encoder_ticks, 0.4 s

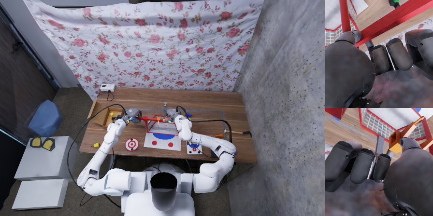R joints -8 -45 -62 -139 -42 -67 60, 510 -17 257, 1 25 -97, -99 13 2, 21, tips -38 -146 234, -39 -178 235, -13 -139 139, 5 -144 129, 24 -149 124. L joints 60 51 1 -130 34 11 -38, 527 187 235, 15 -26 -95, 99 8 13, 9, tips -50 159 220, -51 177 222, -25 148 130, -6 152 122, 13 163 111. Camera -184 -19 1426, 56 3 -82, 3 -100 -1
1954,1538,1346,470,1565,1287,2731,21,-38,-146,234,-39,-178,235,-13,-139,139,5,-144,129,24,-149,124,2729,2631,2060,569,2440,2177,1620,9,-50,159,220,-51,177,222,-25,148,130,-6,152,122,13,163,111

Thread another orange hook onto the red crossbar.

1962,1548,1333,475,1555,1279,2737,0,-38,-146,234,-39,-178,235,-13,-139,139,5,-144,129,24,-149,124,2729,2631,2060,569,2440,2177,1620,0,-50,158,220,-51,176,222,-25,148,130,-6,152,122,13,163,111
